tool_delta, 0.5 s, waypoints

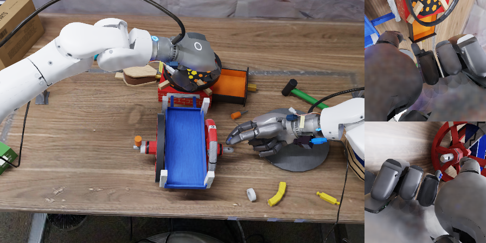R 135 768 458, -87 21 -44, 4 -87 -49, 42, tips -56 -133 240, -53 -186 239, -21 -141 139, -5 -146 136, 10 -155 126. L 53 686 584, 6 96 27, 83 -20 52, 23, tips -44 147 226, -45 178 225, -19 147 133, 3 148 132, 18 156 121. Camera 848, 1 83 56, 100 -1 0

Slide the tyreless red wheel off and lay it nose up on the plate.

R498500501499499501503t500499500i500501500 L441485465503516557502i500500500
